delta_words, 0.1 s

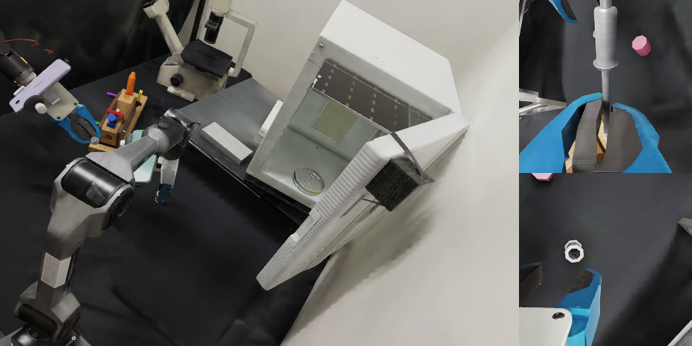R 28 783 680, 1 95 30, -7 -30 95, 52. L -196 735 745, 77 63 -6, -51 56 -65, 5. Camera 867, 26 66 71, 93 -37 0

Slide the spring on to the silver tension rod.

R right 0 tipaway 0 open 1 L left 2 up 6 away 1 tipnear 3 ccw 3 tipright 3 close 5
